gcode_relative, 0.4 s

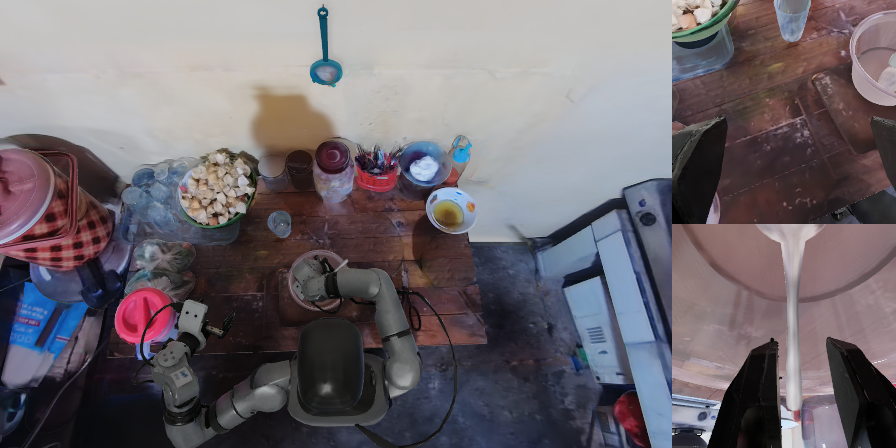R 282 10 95, 23 -34 -91, 81 58 -1, 25. L 164 282 249, 75 -28 -60, -36 -93 -1, 80. Camera 8 -3 1114, 38 -1 -92, -4 -100 -1

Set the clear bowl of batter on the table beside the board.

T1 G91 G1 X-2.9 Y5.4 Z31.0 A-0.1 B-0.2 C0.0 S25.6
T2 G91 G1 X5.8 Y-13.7 Z-12.4 A3.5 B-3.4 C-11.1 S42.2
